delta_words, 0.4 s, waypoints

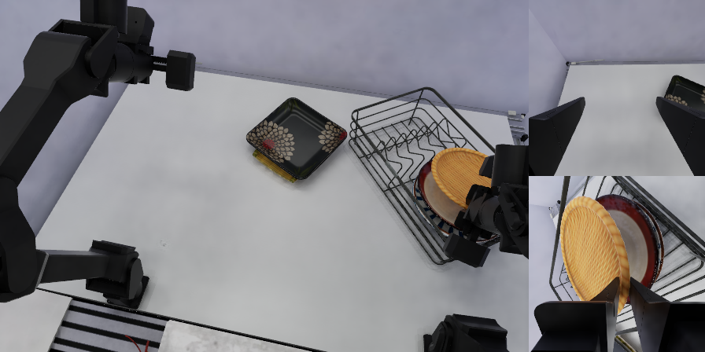R 394 571 303, 25 82 52, -38 58 -72, 7. L -199 426 527, 15 64 75, 98 1 -20, 86. Camera 709, 0 84 55, 100 -1 0

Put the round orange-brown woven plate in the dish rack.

R left 1 down 22 tipnear 6 tipleft 3 close 7 L right 0
